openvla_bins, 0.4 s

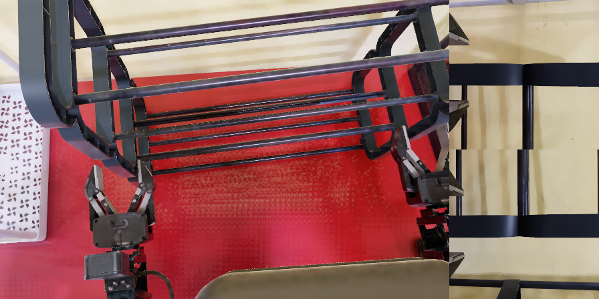R 321 -32 667, -12 -97 22, 99 -12 3, 63. L -167 31 653, -13 -97 22, 99 -13 3, 62. Camera 902, 0 -22 -97

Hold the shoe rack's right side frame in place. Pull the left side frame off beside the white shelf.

127 122 130 128 128 128 55 127 122 130 128 128 128 54
